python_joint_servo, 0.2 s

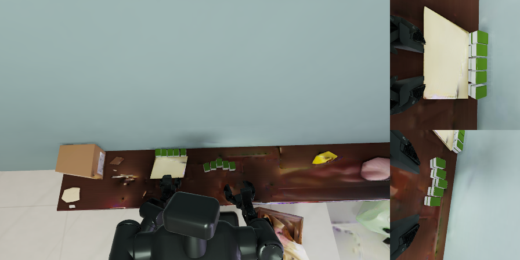R joints 57 -9 -4 -144 -5 27 4, 267 -230 137, 80 12 -59, 15 -99 1, 82. L joints 24 19 -22 -118 31 37 35, 320 137 9, 65 -1 -76, -1 -100 0, 51. Camera 72 -7 1395, 38 -1 -93, -5 -100 -1
right.servo_j([0.998, -0.157, -0.065, -2.511, -0.094, 0.476, 0.071])
right.gripper.move(0.082)
left.servo_j([0.413, 0.330, -0.381, -2.066, 0.534, 0.650, 0.603])
left.gripper.move(0.051)

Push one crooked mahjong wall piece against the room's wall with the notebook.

left.servo_j([0.364, 0.339, -0.389, -2.046, 0.564, 0.657, 0.618])
